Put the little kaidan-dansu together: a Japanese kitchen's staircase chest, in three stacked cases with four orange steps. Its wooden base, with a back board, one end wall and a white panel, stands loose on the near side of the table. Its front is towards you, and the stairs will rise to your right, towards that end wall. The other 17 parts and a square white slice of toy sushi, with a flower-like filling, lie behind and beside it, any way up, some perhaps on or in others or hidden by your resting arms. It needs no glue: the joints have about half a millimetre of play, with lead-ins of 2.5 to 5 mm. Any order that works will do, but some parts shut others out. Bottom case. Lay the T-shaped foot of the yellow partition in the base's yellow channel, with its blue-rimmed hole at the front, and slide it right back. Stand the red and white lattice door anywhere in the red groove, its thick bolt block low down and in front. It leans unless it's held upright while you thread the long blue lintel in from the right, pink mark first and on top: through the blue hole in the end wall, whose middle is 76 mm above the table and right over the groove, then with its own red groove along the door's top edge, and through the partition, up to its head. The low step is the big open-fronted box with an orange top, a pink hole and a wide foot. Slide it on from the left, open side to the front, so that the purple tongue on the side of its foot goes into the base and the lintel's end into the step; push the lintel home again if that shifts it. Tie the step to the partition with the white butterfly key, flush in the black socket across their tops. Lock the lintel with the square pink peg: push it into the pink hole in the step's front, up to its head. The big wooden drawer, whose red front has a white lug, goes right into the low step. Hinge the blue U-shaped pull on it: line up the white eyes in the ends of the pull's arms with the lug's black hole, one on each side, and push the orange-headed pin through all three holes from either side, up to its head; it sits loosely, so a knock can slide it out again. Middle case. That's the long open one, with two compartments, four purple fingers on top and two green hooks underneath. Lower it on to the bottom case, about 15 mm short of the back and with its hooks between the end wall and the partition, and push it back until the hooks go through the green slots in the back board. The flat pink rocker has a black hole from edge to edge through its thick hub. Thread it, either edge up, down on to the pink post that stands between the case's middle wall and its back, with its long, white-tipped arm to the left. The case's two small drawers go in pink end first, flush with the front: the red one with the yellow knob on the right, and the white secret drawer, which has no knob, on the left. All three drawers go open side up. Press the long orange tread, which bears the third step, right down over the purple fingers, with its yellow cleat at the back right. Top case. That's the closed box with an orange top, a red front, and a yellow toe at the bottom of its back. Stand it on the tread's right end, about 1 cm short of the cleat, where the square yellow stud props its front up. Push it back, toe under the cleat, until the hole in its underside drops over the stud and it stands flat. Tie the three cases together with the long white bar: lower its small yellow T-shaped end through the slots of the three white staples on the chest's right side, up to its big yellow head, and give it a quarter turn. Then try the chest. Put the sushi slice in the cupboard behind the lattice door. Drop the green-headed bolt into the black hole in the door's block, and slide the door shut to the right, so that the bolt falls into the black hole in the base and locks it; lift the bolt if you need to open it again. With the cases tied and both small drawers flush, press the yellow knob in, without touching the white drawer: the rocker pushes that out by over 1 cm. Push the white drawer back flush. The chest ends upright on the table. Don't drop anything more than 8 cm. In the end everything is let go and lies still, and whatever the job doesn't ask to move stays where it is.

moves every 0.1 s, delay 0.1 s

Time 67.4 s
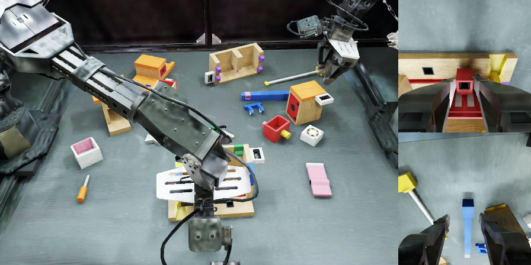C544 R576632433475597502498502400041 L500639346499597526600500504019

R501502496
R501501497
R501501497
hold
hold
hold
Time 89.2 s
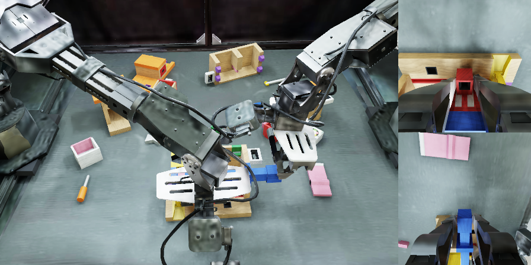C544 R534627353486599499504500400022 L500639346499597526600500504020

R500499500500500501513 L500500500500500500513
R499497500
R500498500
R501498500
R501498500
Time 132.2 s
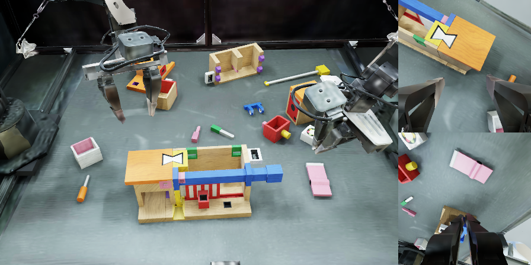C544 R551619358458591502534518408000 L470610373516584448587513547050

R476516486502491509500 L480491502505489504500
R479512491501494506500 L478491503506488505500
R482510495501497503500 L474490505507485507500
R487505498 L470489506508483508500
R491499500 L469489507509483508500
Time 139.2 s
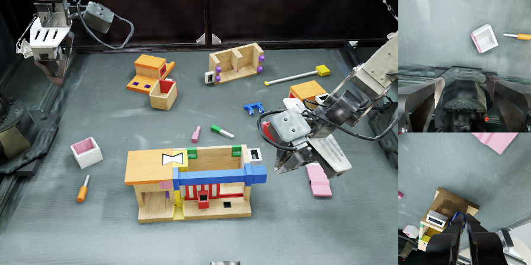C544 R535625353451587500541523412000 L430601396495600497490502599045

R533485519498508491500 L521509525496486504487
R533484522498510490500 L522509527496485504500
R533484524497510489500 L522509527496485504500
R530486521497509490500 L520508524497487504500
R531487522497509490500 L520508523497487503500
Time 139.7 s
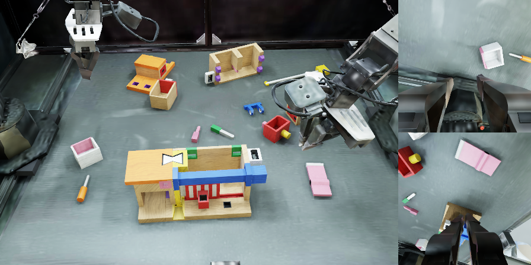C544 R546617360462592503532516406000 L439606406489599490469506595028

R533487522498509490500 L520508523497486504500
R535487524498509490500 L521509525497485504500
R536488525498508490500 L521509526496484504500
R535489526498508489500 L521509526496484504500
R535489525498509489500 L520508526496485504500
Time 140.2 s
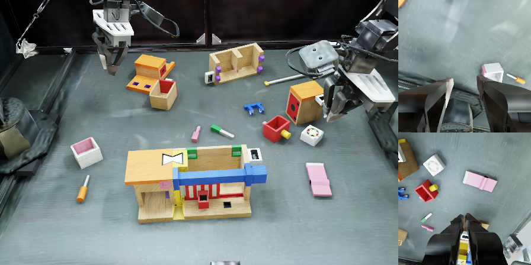C544 R559609370473596503520509402000 L448611416484597482450508586028

R535488524498509489500 L520508525496485504500
R534487524497509489500 L520508525497485504500
R533486524497509489500 L520508526497485504500
R532485523497509490500 L521507526497485504500
R531484522497508490500 L520507525496485504500
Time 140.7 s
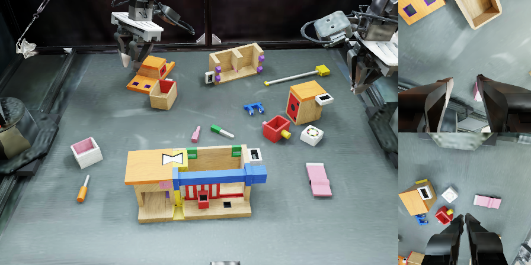C544 R573602382488599503507503400000 L458617427482595473432508573028

R531483521497508490500 L520506525496485504500
R520489514498506493500 L522506527496484504500
R508495505499503497500 L523508529497483505500
L519505525497486503500
R500500498 L517505523497487503500
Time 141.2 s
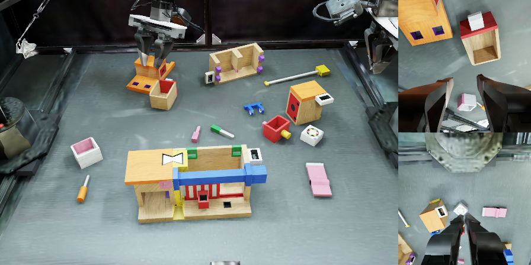C544 R582597389497600501497501400000 L468623437481591463416505555028

L517504521497487503500
L516503519498488503500
R499500498 L512500517499490502500
L509500513499492501500
L507499510499493500500
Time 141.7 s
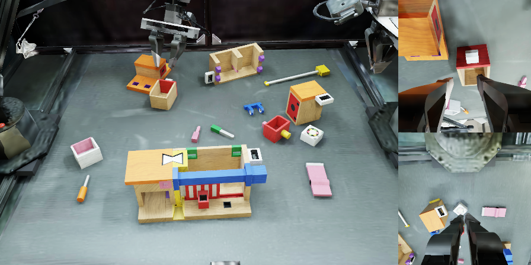C544 R583597389497600501497501400000 L475628444482588457409501541028

L505499507499494500500
L504497506500494500500
L503496506500495500500
L503496506500495500500
L503496507500495500500
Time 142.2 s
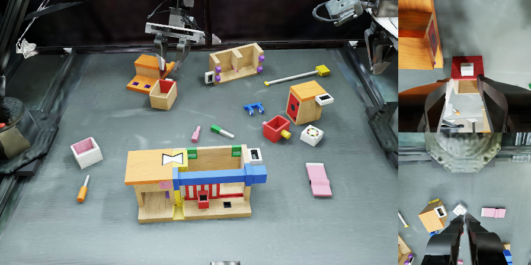C544 R582597388498600501498501400000 L478633446483587453406500533028

L502494506500496499500
L500492505501497499500
L500490504
L500489504
L499489503
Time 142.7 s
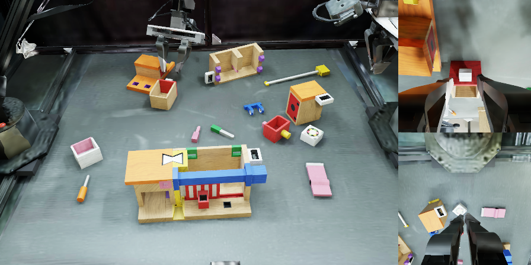C544 R582597388498600501498501400000 L478634447484586452404499530028

L499489503
L500490503
L500490503
L500492501
L500494500
L501497500
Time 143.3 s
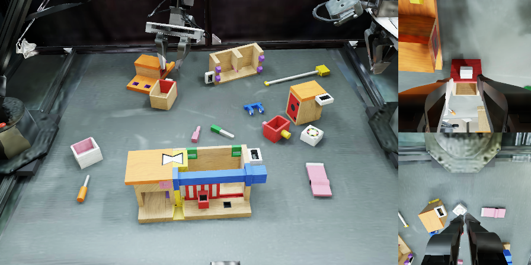C544 R582597388498600501498501400000 L478632448485587453404499529028

hold
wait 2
L500500497500501500500
L500499494499502500500
L500499493
L500502493
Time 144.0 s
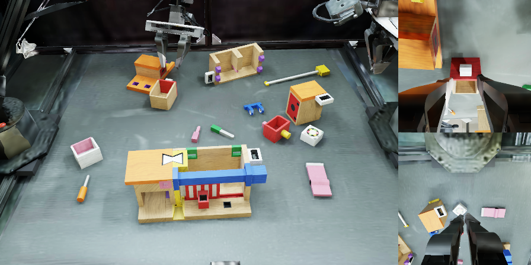C544 R582597388498600501498501400000 L478631448486587453404500528028

L499505492
L499507492
L500507491500502500500
L500508490
L500508491
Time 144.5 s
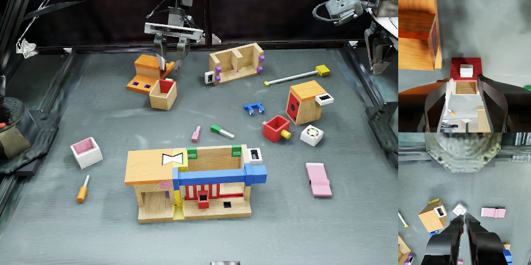C544 R582597388498600501498501400000 L478633447486587453404500528028

L500508491
L499509492
L499508492
L499508492
L499508491
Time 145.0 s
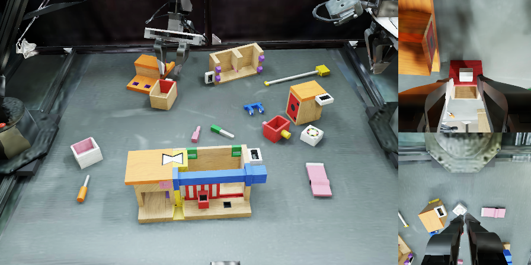C544 R582597388498600501498501400000 L477635445486587453404500528028

L499508491499503500500
L499508493
L499509496499501500500
L499511497
L499509497
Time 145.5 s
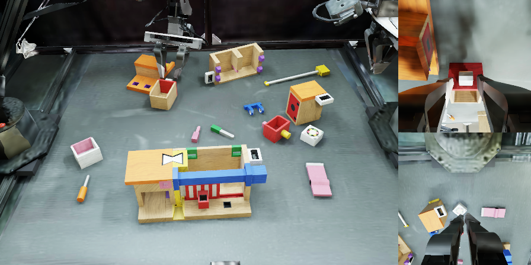C544 R582597388498600501498501400000 L477637444486587453404500528028

L498508497
L497507496
L497507496
L498507496
L498506497
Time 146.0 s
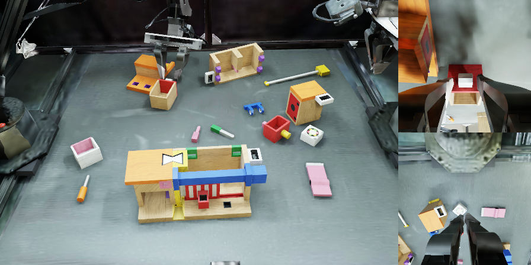C544 R582597388498600501498501400000 L477638444487588453404500528028

L498506497
L498506498
L499504498
L500502498
hold
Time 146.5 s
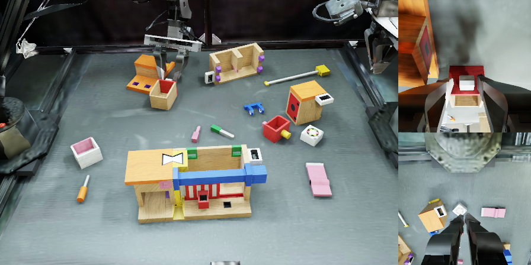C544 R582597388498600501498501400000 L477639444486587453404500529028

L501501499500500500472
L501501499500500500472
L501500500500500500483
L500500499500500500483
L500500500500499500483
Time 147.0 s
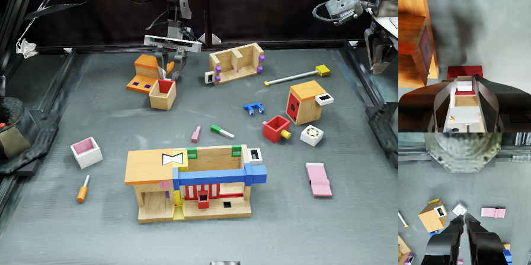C544 R582597388498600501498501400000 L477639444486587453404500529018

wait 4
L501499502
L503497503501500500490
L503484502502500499490
L503473502502501499490
L500463491504509497490
L498456481506516494490
L499460469505521494490
L499467464504522495490
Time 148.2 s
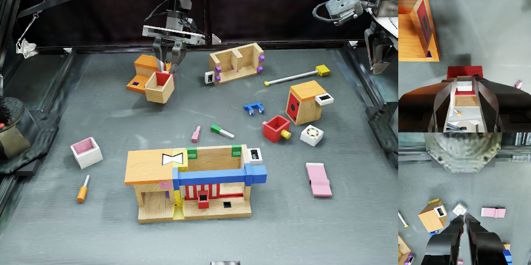C544 R582597388498600501498501400000 L476630440483589457408502539018

L499479475503515497490
L498482476503515497490
L496482473503518497490
L496479467503522497490
L498480462503523497490
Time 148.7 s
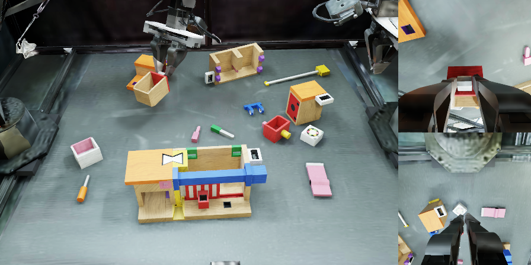C544 R582597388498600501498501400000 L476623427476591465422504562018

L498482462503523497490
L497484465503523497490
L496485466503523498490
L497485466503523498490
L497486466502523498490
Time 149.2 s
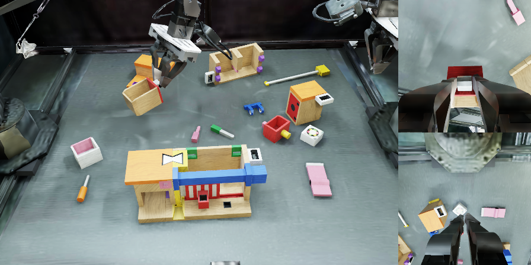C544 R582597388498600501498501400000 L475618412470592476445504584018

L497487466502523497490
L497488467502523497490
L497488467502523497490
L498489467502523498490
L498489467502523498490
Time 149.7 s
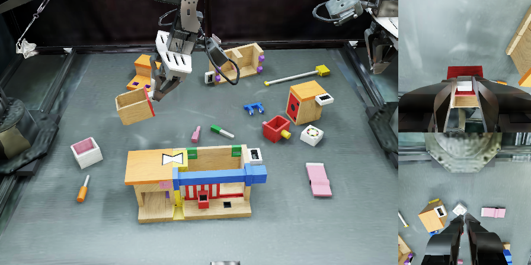C544 R582597388498600501498501400000 L475615396466593489478503597017

L498489467502523497490
L499489468502523497490
L500489467502523497490
L500489467502523497490
L502489466501523496490
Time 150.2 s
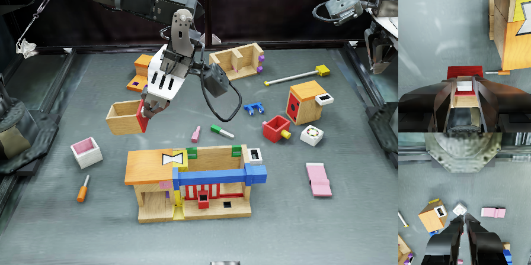C544 R582597388498600501498501400000 L473612380466594504516501599017

L503489466501523495490
L503489465501523495490
L503490465501523496490
L503491464501523496490
L503493463501522497490
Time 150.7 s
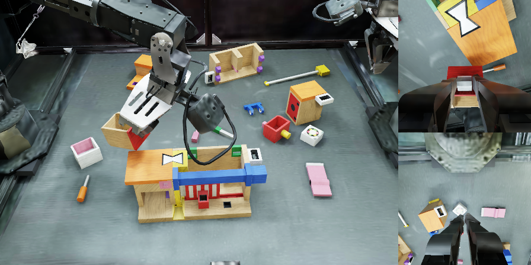C544 R582597388498600501498501400000 L473610366472595515546499589017

L504495462501522497490
L504495461501522497490
L504495460501523496490
L504496459502523496490
L504497457502522496490
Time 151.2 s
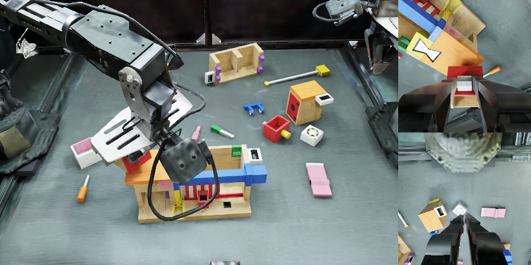C544 R582597388498600501498501400000 L474609349482595524573497568017

L504498457501522496490
L504497471501515497490
L505498471501514497490
L507500468501516497490
L506500472501513497490
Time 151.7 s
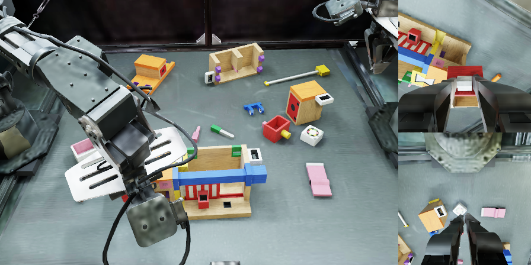C544 R582597388498600501498501400000 L474609333493595529589493544017

L504504468501514497490
L507507466502515497490
L508508470502514497490
L507518482505512500490
L509527494508511503490
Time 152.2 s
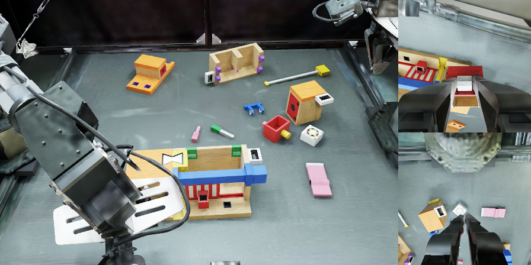C544 R582597388498600501498501400000 L476614318502594533597491521017

L510528501509509504490
L508523508509507504490
L506519511508505504490
L505516511507504503490
L505514512506503503490
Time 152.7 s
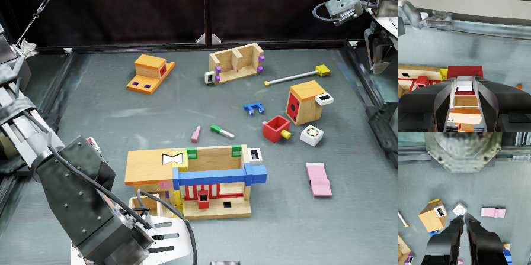C544 R582597388498600501498501400000 L477626319500590544600497508017

L504511512505503503490
L504508511504502502490
L504507510
L504506509
L505505510
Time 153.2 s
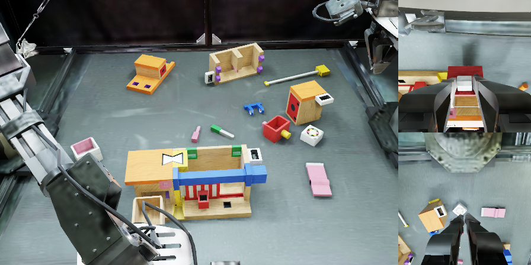C544 R582597388498600501498501400000 L477631322498587549600500503017

L505505510
L505504509
L506500508
L505497506
L505495505
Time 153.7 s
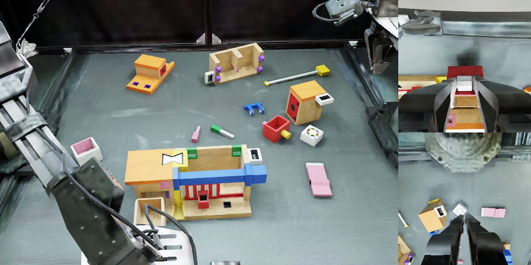C544 R582597388498600501498501400000 L477635323498587549600501503017

L505495505
L505494504
L505495504
L503496502
L502496500
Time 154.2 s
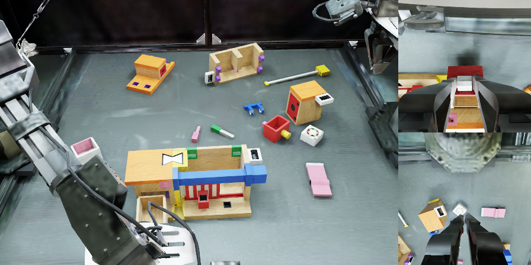C544 R582597388498600501498501400000 L478635325498587550600501503017

L501496499
L501496499
L500497499
hold
hold
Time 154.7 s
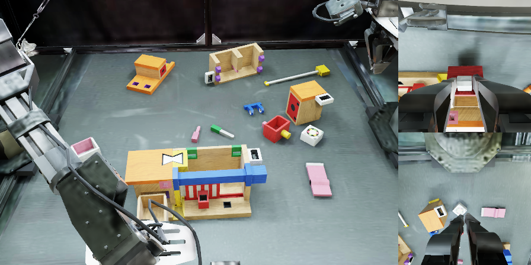C544 R582597388498600501498501400000 L478634325498587550600500504017

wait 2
L500497499
L501494498
L502494498
L502499499499501499490
L502504501
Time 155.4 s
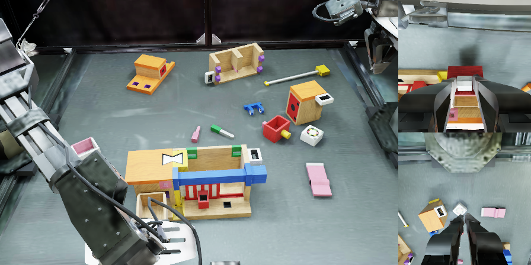C544 R582597388498600501498501400000 L478633325498587550600500504017

L501504501
L499506504
L499507506
L499509506501501501490
L499508506
